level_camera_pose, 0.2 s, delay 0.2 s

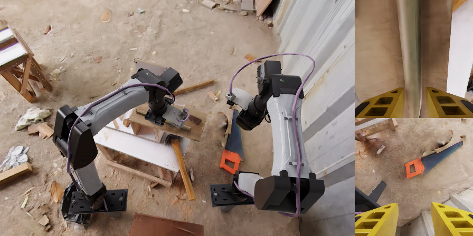R 235 622 386, -9 97 23, 62 -13 77, 35. L -60 693 431, 6 99 14, -38 15 -91, 23. Camera 1132, 0 85 53, 100 0 0
R559655346491597523562487577035 L485673358506599514462515409023

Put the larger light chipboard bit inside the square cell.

L486674359507598516463517409022
